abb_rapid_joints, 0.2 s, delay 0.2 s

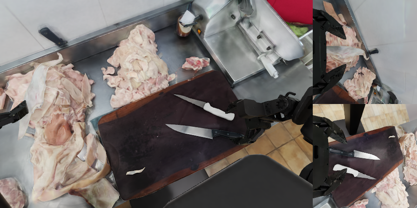R joints 63 -58 -39 -156 -17 53 46, 214 -266 104, 18 39 -90, 91 -42 0, 95. L joints -27 35 8 -97 -6 57 -64, 601 378 216, 68 -42 -60, -54 -84 -2, 95. Camera 173 46 807, 32 -15 -94, -42 -91 0
T_ROB_R: MoveAbsJ [62.9,-57.6,-39.1,-155.9,-16.6,52.9,45.8], vmax, fine, tool0;
T_ROB_R: g_MoveTo 94.6;
T_ROB_L: MoveAbsJ [-27.3,35.2,7.6,-97.2,-5.6,56.7,-63.7], vmax, fine, tool0;
T_ROB_L: g_MoveTo 94.6;

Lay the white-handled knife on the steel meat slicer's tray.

T_ROB_R: MoveAbsJ [64.9,-65.2,-41.7,-150.7,-29.5,54.9,34.9], vmax, fine, tool0;
T_ROB_R: g_MoveTo 94.4;
